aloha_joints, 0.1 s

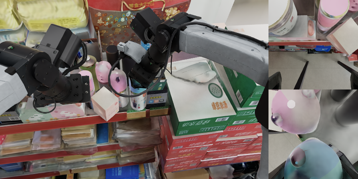R joints 35 113 103 -58 -7 -16, 369 -24 161, 23 31 -92, 79 -61 -1, 59. L joints -31 81 77 -64 -13 -28, 292 182 210, 43 1 -90, 1 -100 -1, 85. Camera -62 48 670, 61 -8 -79, -13 -99 0
[-0.533, 1.418, 1.338, -1.112, -0.229, -0.493, 0.87, 0.615, 1.977, 1.795, -1.006, -0.121, -0.273, 0.60]

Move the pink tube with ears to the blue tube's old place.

[-0.533, 1.418, 1.338, -1.112, -0.229, -0.493, 0.87, 0.597, 2.013, 1.834, -0.981, -0.126, -0.292, 0.48]
